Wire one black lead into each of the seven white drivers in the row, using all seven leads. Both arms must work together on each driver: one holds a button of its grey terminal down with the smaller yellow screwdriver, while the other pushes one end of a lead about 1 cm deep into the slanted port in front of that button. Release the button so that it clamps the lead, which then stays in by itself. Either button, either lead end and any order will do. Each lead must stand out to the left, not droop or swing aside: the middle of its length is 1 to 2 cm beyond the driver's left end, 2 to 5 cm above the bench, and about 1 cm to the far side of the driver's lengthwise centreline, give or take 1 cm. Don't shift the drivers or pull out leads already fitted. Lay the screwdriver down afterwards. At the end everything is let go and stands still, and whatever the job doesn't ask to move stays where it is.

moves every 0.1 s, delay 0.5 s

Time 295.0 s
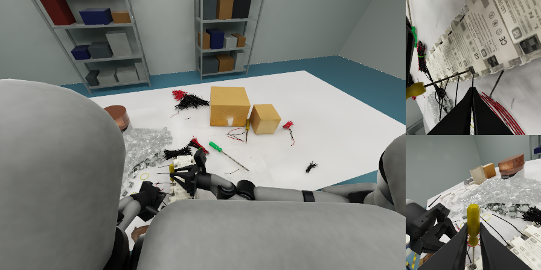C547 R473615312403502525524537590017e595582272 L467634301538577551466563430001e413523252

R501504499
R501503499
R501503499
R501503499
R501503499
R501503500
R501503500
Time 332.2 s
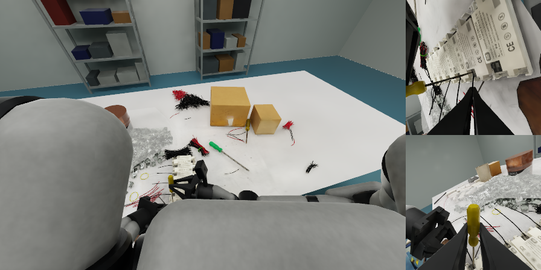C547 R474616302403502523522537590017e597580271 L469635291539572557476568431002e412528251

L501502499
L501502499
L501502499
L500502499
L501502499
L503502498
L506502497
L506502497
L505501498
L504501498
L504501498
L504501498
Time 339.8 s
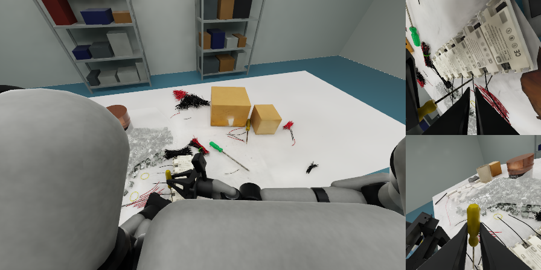C547 R474608302403506523523536590017e599575274 L474625290518579558461560430007e413524249

R498494501 L498503498
R499497500 L498503498
R499498500 L498502498
L499502499
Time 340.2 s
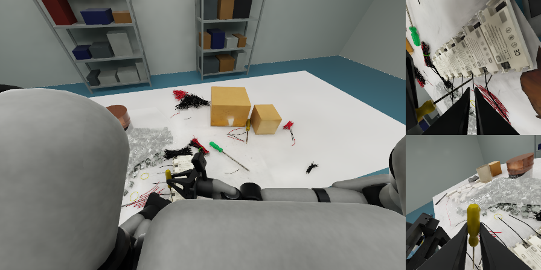C547 R474607302403506523524537590017e600575273 L473625290518579558461560430007e413524248

hold
hold
hold
hold
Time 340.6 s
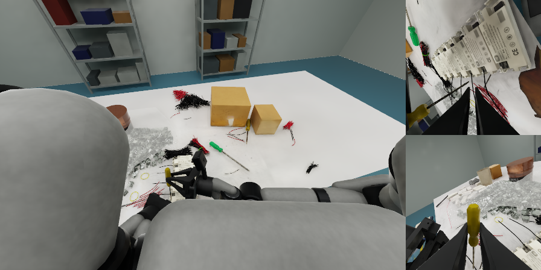C547 R473605303403503523523537590017e600576273 L473625289518580557461559430007e413523248

R508499502500501499490 L504501501499500498511
R515498503501502499490 L507501502498499495511
R527497506501504498490 L511502501495498492507
R535498508501505496490 L515499505495498489500
R536497507502505496490 L516499504494498489500
R536498507502505496490 L515500504494497489500
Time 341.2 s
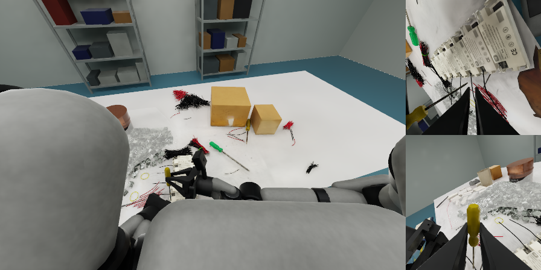C547 R473604303403503523523537590017e600575273 L473625289518580557461559430009e413523248

R537498507502505496490 L516500504494497489500
R538496507502505496490 L517499504494498488500
R525499504501503497490 L512499502497499492500
R524498504501503497490 L511499502497498492500
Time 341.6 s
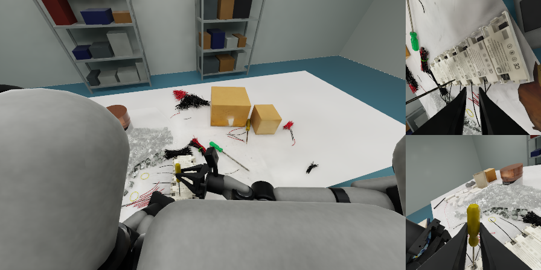C547 R485601305404504529529535589017e607567269 L478626290527582551469557424018e413523248

R529495505501504498490 L515500503495497490500
R538495507502505497490 L517499506494498488500
R525500504501503497490 L512500503496499492500
R523498506501503497490 L511500502496498493500e502503510
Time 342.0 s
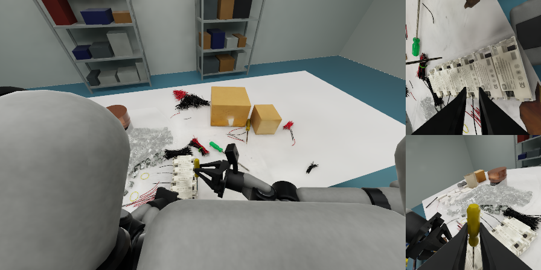C547 R499600308407508536537531588017e614556264 L484626291537582544478554419018e413523249

R528495510501504497490 L514502502494497490500e502504513
R536495514502506496490 L517497510497499489500
R523498508501504497490 L510497510500499493500
R521497509501504498490 L509501507497498493500
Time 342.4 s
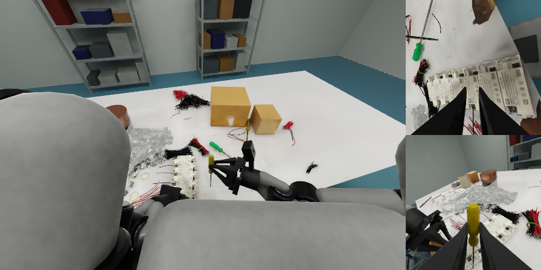C547 R510598310410510542543528586017e617546260 L490624292547579540487551415018e412525251

R527494514502505498490 L512502509495497491500
R535494518503506496490 L516501510494497489500
R523497512502504497490 L511502504496498493500
R523498511501504497490 L510504510495497494500
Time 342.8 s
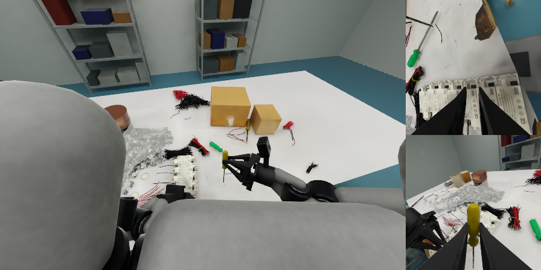C547 R520596313413512548549525583017e619538256 L495625292555576534494544411018e413527255

R529497514501505496490 L514504516493496491500
R536494519503507495490 L518503520493496489500e504517520
R524497512502504497490 L512504509495498493500e504510515
R523497510502504498490 L512502516497498494500
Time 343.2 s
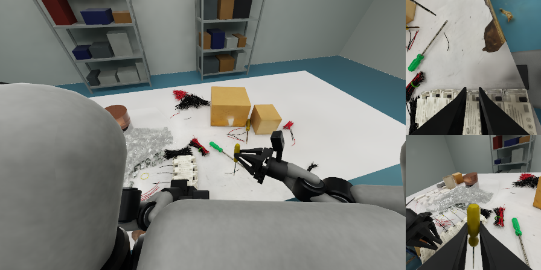C547 R530593318416513554555522581017e619531252 L500624296562571532502539408018e413530259

R529496514502505497490 L516501521495496491500
R536495518502507495490 L518502526494495490500
R524497512502504497490 L513504511495497493500
R522496511502504498490 L512504511495497493500
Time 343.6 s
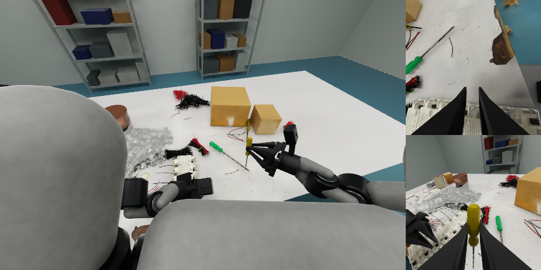C547 R540591324421514559561518577017e619526249 L506625301569566529511530405018e414536264

R528496514502505497490 L515504518493496491500
R534494517502506496490 L519503524493495490500
R524496511501504497490 L514503512495497493500
R523496511502504497490 L513506511495498494500
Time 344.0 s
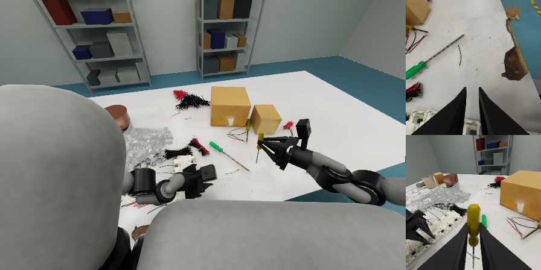C547 R551589329426516565567514573017e619522247 L511625309574561528518523404018e415541269

R529495514502505497490 L515508517494497492500
R536493518503507496490 L519508522494496491500
R523495511502504497490 L515505510495497494500
R519496509501503498490 L513510506497498497500
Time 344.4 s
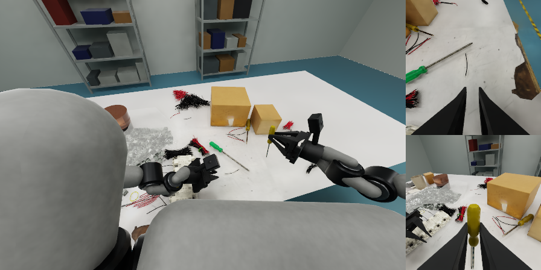C547 R560588333430516570572511569017e618520246 L516626316579555528525513404018e417547272

R521496510501504498490 L513515507
R523496511502505497490 L513517508498498498500
R518497508501503498490 L512513506
R515498507501503498490 L508511506
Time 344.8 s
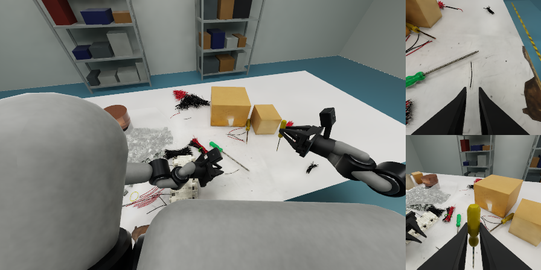C547 R571586339437517575577506563017e618518245 L523628322583549527529503404018e420555276

R513498505501502498490 L506508505
R510498504 L505508504
R510498505501502499490 L504509503e504513499
R509498504 L504509503e504513498
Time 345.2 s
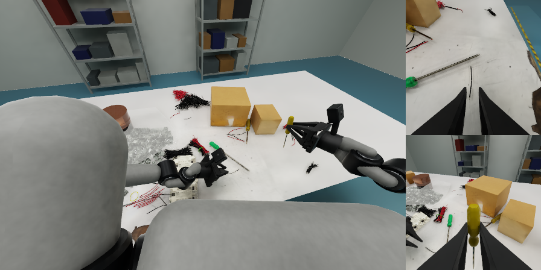C547 R577584342440517578580504560017e618517245 L527632324584548527530501405018e423560278

R509499504500502499490 L504509501
R509498504 L505509501
R507499503500501499490 L503507502
R505500501 L501505501
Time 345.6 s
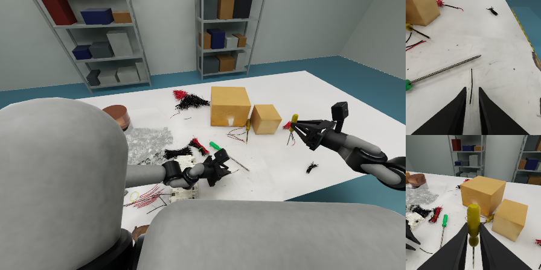C547 R581584344442517580581502558017e618517245 L530635326584547527531501405018e425564279

R503500501 L500504501
R503500500 L499504502
R503500500 L499503501
R503500500 L499503501
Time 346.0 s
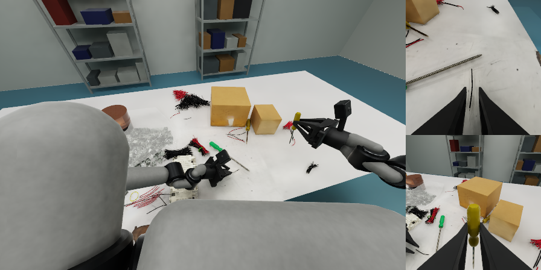C547 R583583345444517581582502557017e618517245 L532637326584547527531500405018e426567279

R502501500 L499503501
L499502501
hold
hold
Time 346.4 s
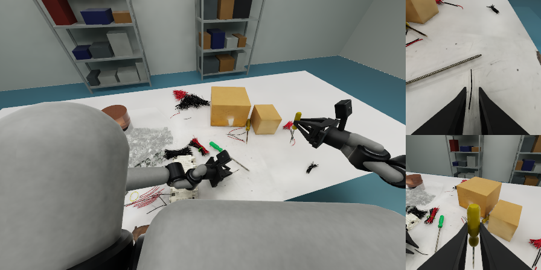C547 R584583345444517581582501557017e618517245 L532637326584547527531500405018e427567279

hold
L503504502
L506507503
L507508502
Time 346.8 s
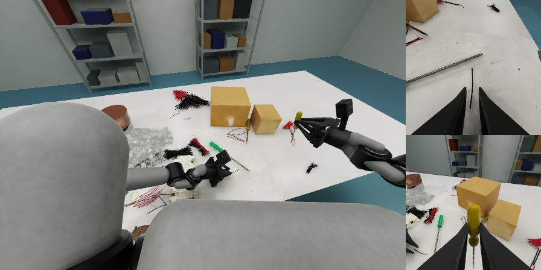C547 R584583345444517581582501557017e618516245 L532638326584548527531500405018e427568279

L505506500
L504506501
L503507501
L502506500
L502505499
L502504500
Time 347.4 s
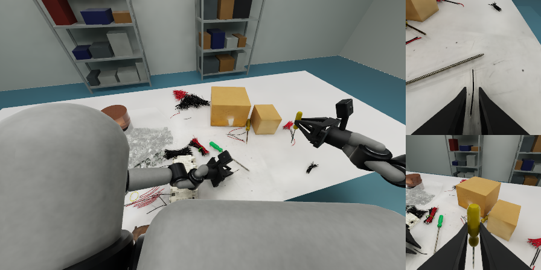C547 R584583345444517581582501557017e618516245 L534640327584548528531500405018e429570280

L501504500
L500505500
L500505499
L499504498
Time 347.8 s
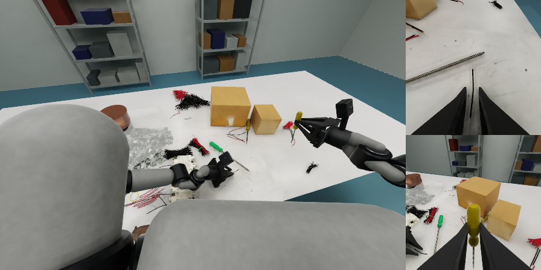C547 R584583345444517581582501557017e618516245 L534642327583548527531500405018e430571280

L498504498
L498505498
L499504498
L499504498
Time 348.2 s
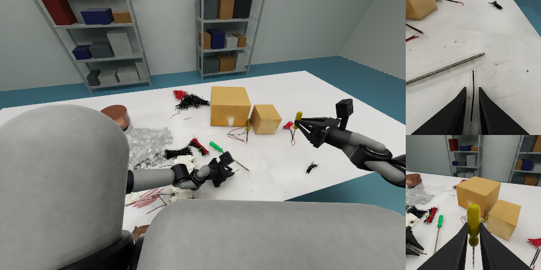C547 R584583345444517581582501557017e618516245 L535642328584547528531501405018e430572280

L498504499
L499504499
L499503499
L499503500
L499503500
L499503500
L498503499
L498503499
L499503500
L500502500
L500503500
L499503500500500500495
L499503499500500500495
L498504499499500500493
L498503501499500500495
L498503501500500500495
L499503500500499501495
L499503500
L499503501
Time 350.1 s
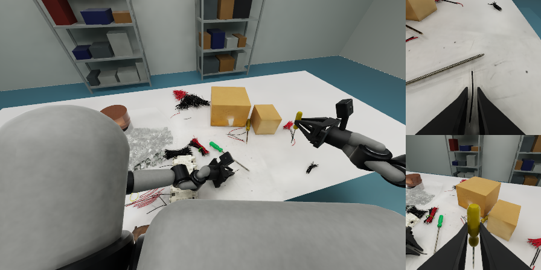C547 R584583345444517581582501557017e618516245 L536642327584546527531500405012e430572280

L498502501
L498503501
L499499501
L499497501500500501506
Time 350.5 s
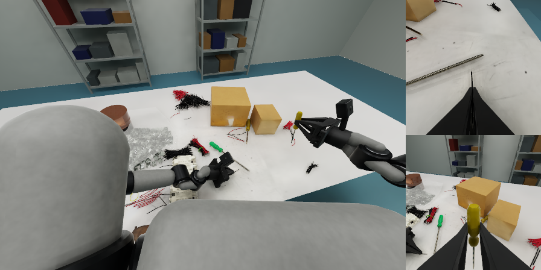C547 R584583345444517581582501557017e618516245 L536642327585546527530500405002e431573280

L499490502
L498484502
L492478500
L489471499
L486478499
L487485500
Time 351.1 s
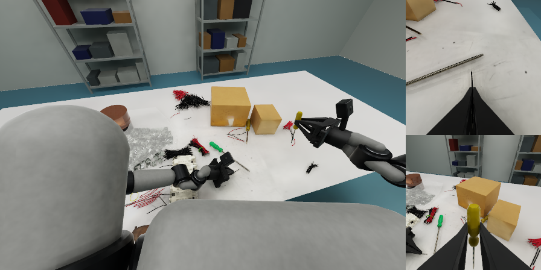C547 R584583345444517581582501557017e618516245 L536642327584547527530500405002e430572280

L491489499
L495488499
L497488499
L497489499
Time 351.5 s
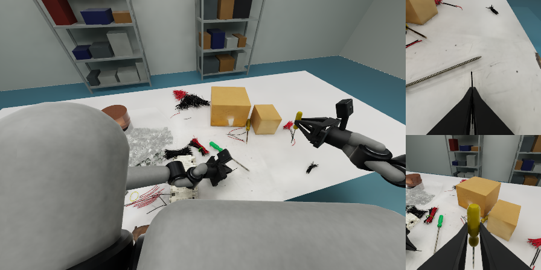C547 R584583345444517581582501557017e618516245 L532636326584548526530500405002e426567279

L497489499
L497489499
L500490499
L503491500
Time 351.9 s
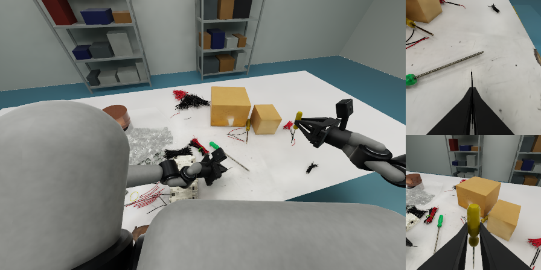C547 R584583345444517581582501557017e618516245 L526634326583549527531500405002e423562277

L505491500
L505491500
L503495500
hold
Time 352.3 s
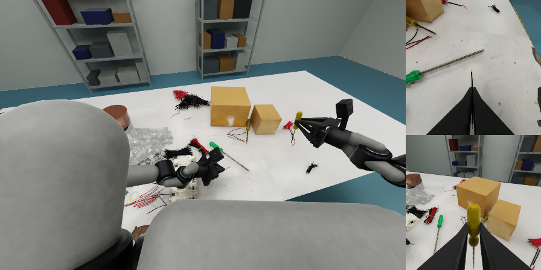C547 R584583345444517581582501557017e618516245 L524633325583549528532501405002e422560276

hold
hold
hold
hold
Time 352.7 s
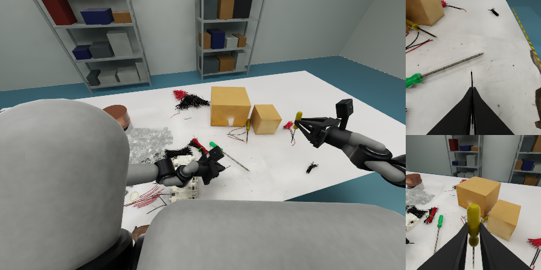C547 R584583345444517581582501557017e618516245 L525631325583548528531501405002e422560276

hold
L496498494501501502500
L493495488502501504500
L487493480505502507500
L481493476508503510500
L481494478507503510500
R496502497 L480496479508503510500
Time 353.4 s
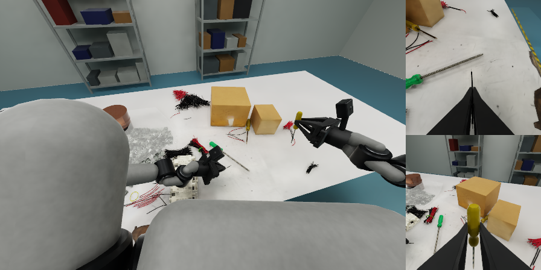C547 R584583345444517581582501557017e618516245 L525630324584547527530500405002e421558276

R491503494500499501490 L480497476509503510500
R490503493500498501490 L479500474508503511500
R481504488499496502490 L479500476508503511500
R474506482499495503490 L479499475509503511500
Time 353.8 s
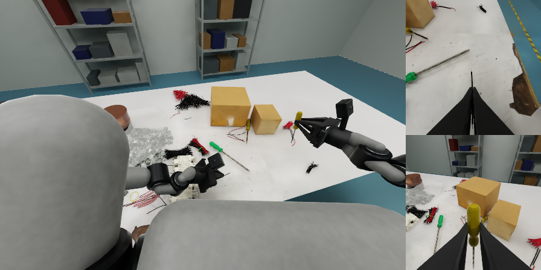C547 R584583345444517581582501557017e618516245 L520626313581554525524509403002e417550272

R471507480498495503490 L480500475508503510500
R473507481498496503490 L480500478508503510500
R471507480498495503490 L480500479509503510500
R470509478498494503490 L480500478509503510500
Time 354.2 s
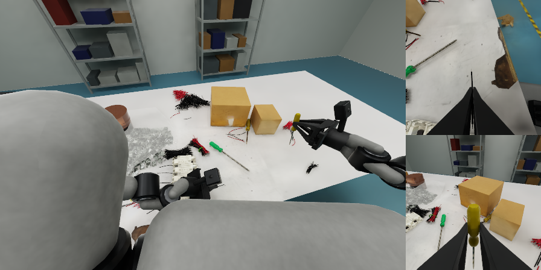C547 R581583343442518580581502558017e618516245 L514625303575560526517520403002e415542267

R482505487499497502490 L487500489506502507500
R482504487499498502490 L486500496506501507500
R474505483499496503490 L482500496507502509500
R467508478498494504490 L478501491507502511500
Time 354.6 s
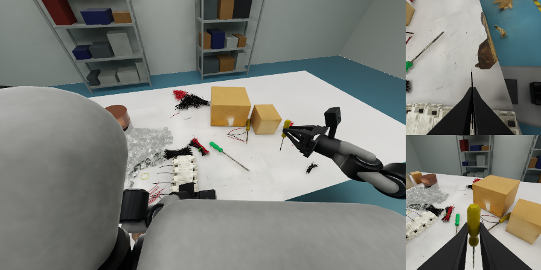C547 R570585336435517574576507565017e618516244 L506625291569567527507531405002e413534261

R481505488499497503490 L485501498506502507500
R480504487499497503490 L485500502505502507500
R474506483498496503490 L480501502506502510500
R466507478497494504490 L476503500507502512500
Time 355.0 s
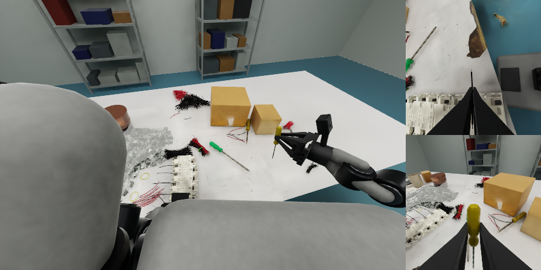C547 R561587330431517570572509569017e618517244 L500625284562572530500538408002e413529256

R480505487499497502490 L486502501505501507500
R481505487499497502490 L485501502504502507500
R475506483498496503490 L480501501506503510500
R467507478497494504490 L475502500507502512500
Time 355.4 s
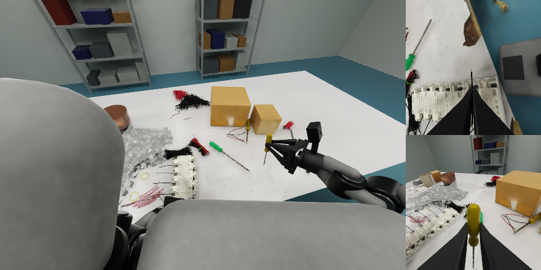C547 R552589324426516565567513573017e618519245 L494625282555576533493544411002e413524252

R479505487498496503490 L485502501504501507500
R480505487498497503490 L485502501504502508500
R474506482498496503490 L479503501506503511500
R466507477497494504490 L475503500506502512500
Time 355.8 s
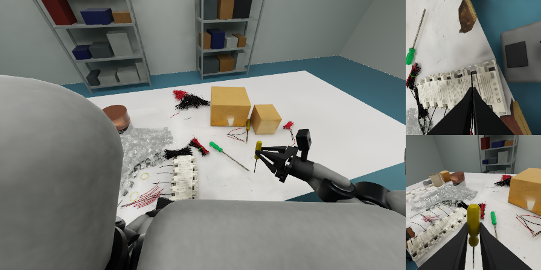C547 R543591317422515560562516577017e618522246 L487625282547580537485549414002e414520248

R479504487499496503490 L484502501504502507500
R480504487499497503490 L482503500504502508500
R474506483498496503490e496517515 L477503499505503511500
R466508478497494504490e495522519 L473504498506502513500
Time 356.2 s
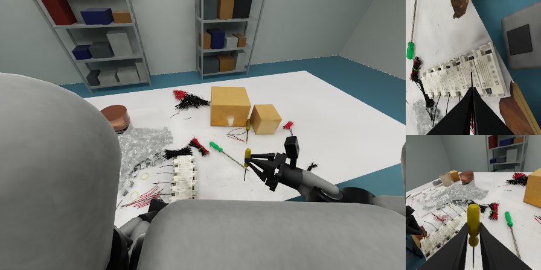C547 R533593311418514555557520580017e619527248 L481626281539582541477552418002e415517244

R465505488500494503490 L476505500506502511500
R464505492500495503490 L482505501505502509500
R465509490499495503490 L484505501505502509500
R465510491498494504490 L492508501503502506500
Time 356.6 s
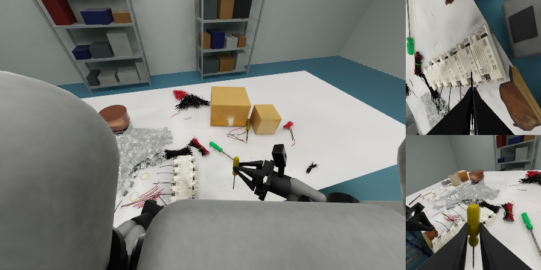C547 R521596303413512548549527583017e619534253 L474625281530584546467554422002e416515241

R464510493498494504490 L500510502502502503500
R463509493498495503490 L505511502
R476505495498498502490 L503508501
R476505496498497503490 L501506502e495510501
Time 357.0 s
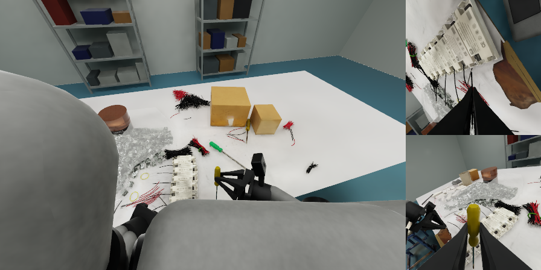C547 R509598299409510541542529586017e617543259 L466627281519584550460554426002e416515240

R471510497498497503490 L500505503e495510499
R464509494498495504490 L501507494
R476504494498497503490e489527499 L500508490
R482506497499498502490e492524496 L499503499
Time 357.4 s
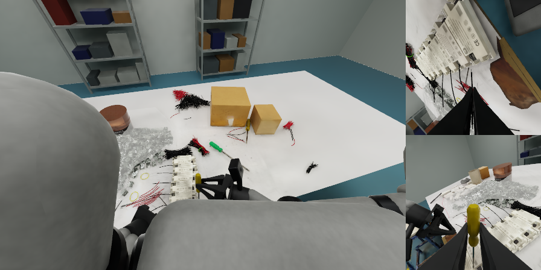C547 R496601296406507533534532589017e612556266 L466630281517584551457553427002e415519245

R482509494499498502490 L499502500
R481508493499497502490 L499502500
R484505496499498502490 L499502501
R491503498 L499502501
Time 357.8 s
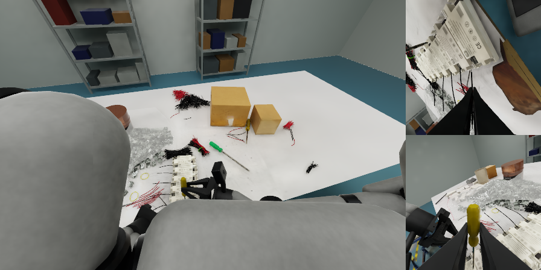C547 R485604295404505528528535589017e607566270 L467631282517583552457554428002e413521246

R494505497
R496507498
R496508498e497512492
R496506498e498512491
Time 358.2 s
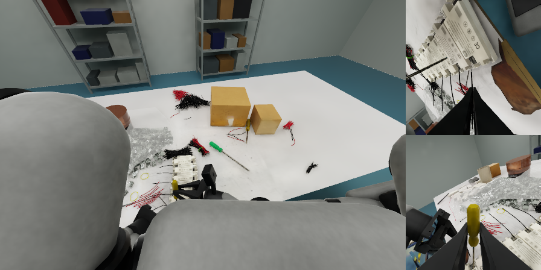C547 R479608294403504526525536590017e603573269 L467631281517584552457554428002e413522246

R496507496
R497507496
R497507498
R498503499
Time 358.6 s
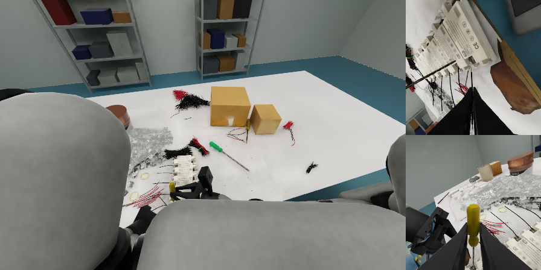C547 R477610294403504526525537590017e601576269 L467631281517584552456554428002e413522246

R498500500
R498498500
R498498500
R498499499
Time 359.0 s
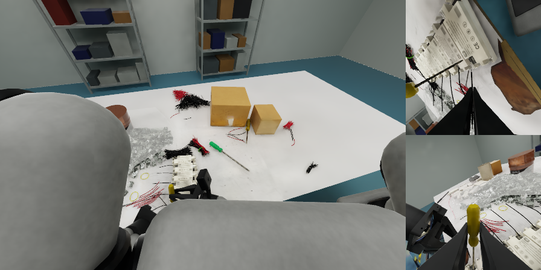C547 R477613293403504525525537589017e601578267 L467631281517583552456554428002e413522246

R498499499
hold
hold
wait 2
R500503499 L501503500
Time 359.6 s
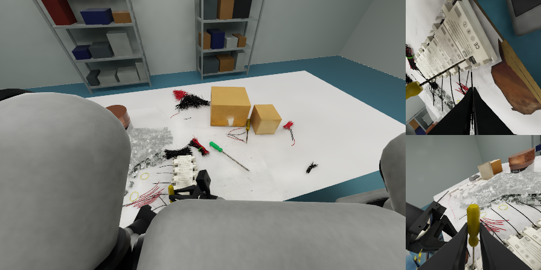C547 R476613292403504525525537589017e600579267 L467631281517583552456554428002e413522246

R500505499 L503506500
R499507498 L504507499
R499504499 L502505498
L499503498
L498502499
L498502499
